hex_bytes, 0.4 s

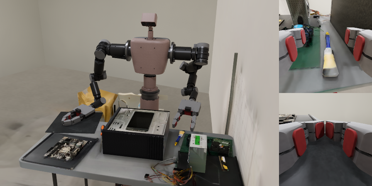R -553 886 1791, -60 10 -80, -80 -1 60, 10. L 288 840 1639, -35 31 -88, -93 0 37, 106. Camera 912, 0 34 94, 100 0 0

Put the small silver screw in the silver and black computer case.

7EC7EF80E7DD7FE80EE9280080080080080080000C
